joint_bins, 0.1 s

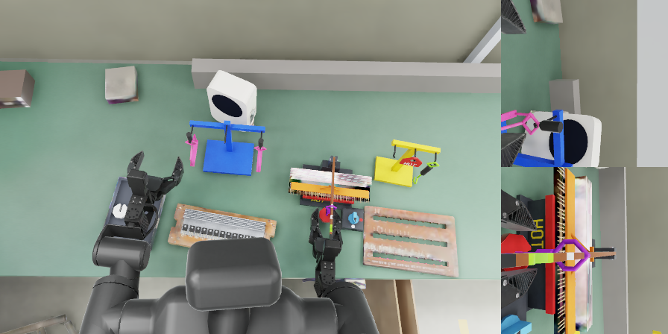R joints 40 -21 8 -108 -17 -14 -20, 352 -292 44, 96 -10 -27, -11 -99 0, 48. L joints 19 12 4 -137 13 38 -3, 487 229 212, 96 -15 -24, -15 -99 1, 108. Camera 0 -30 1278, 38 -1 -92, 1 -100 1

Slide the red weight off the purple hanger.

132 128 128 128 129 124 128 7 128 128 128 128 128 128 128 255
